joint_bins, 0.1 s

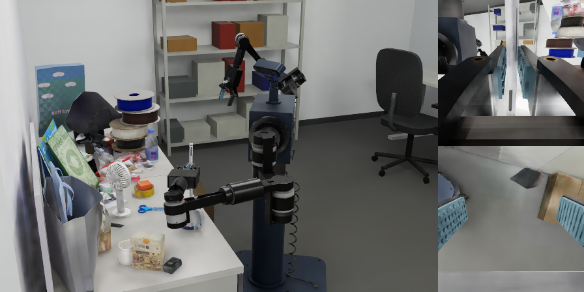R joints 52 0 -108 103 123 -20, 351 -487 204, 29 1 -96, 64 -75 19, 84. L joints 1 -20 -73 9 -121 96, 305 502 227, 10 -99 -14, 100 10 0, 12. Torso joints 81. Base. Head 50 37. Camera -101 2112 911, 17 -92 -34, -98 -18 0

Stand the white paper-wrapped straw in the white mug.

128 128 128 128 128 128 255 142 127 126 126 131 141 33 128 128 128 128 128 128
